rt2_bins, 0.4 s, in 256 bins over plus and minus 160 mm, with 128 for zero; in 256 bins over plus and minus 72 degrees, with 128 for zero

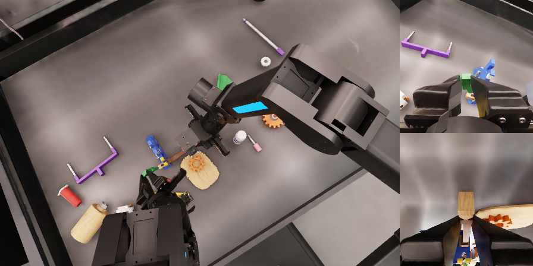R 403 -36 23, -3 50 -86, -100 -2 2, 13. L 394 121 120, 83 1 -56, 18 -95 25, 15. Camera 298 22 767, 16 -11 -98, -58 -81 -1

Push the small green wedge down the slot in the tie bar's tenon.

0 128 128 128 128 128 128 255 129 108 119 147 126 112 255
